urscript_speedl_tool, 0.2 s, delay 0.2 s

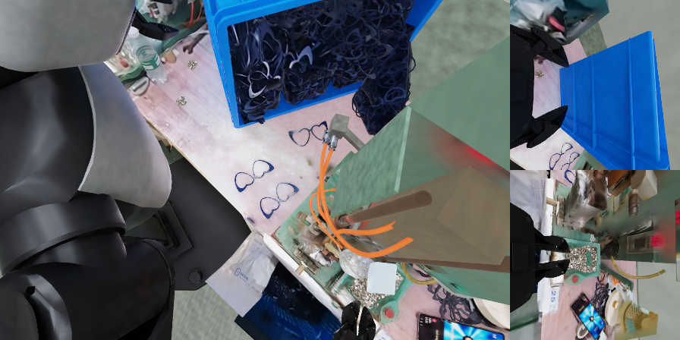R 261 735 -142, 45 74 50, 74 0 -67, 16. L -204 580 584, 80 56 23, 25 3 -97, 92. Camera 858, 0 96 27, 100 0 0

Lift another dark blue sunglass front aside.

speedl(in_tool([-0.112, -0.232, -0.073, -0.14, -0.12, 0.14]), a=5) # right
rq_move(211) # right
speedl(in_tool([0.000, 0.000, 0.000, 0.00, 0.00, 0.00]), a=5) # left
rq_move(0) # left
